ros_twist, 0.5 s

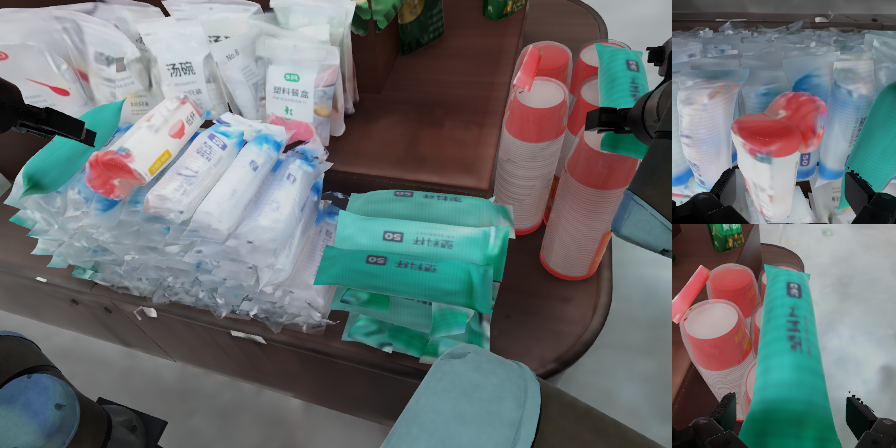R 626 -377 441, 70 5 -72, 7 -100 0, 88. L 370 454 537, 49 2 -87, -1 100 2, 88. Camera -18 -220 965, 55 33 -77, 33 -93 -17

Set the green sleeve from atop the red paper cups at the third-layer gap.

right_twist: {linear: {x: 0.037, y: 0.001, z: -0.041}, angular: {x: 0.00, y: 0.00, z: 0.00}}
right_gripper: {position: 0.088}
left_twist: {linear: {x: 0.000, y: 0.000, z: 0.000}, angular: {x: 0.00, y: 0.00, z: 0.00}}
left_gripper: {position: 0.088}
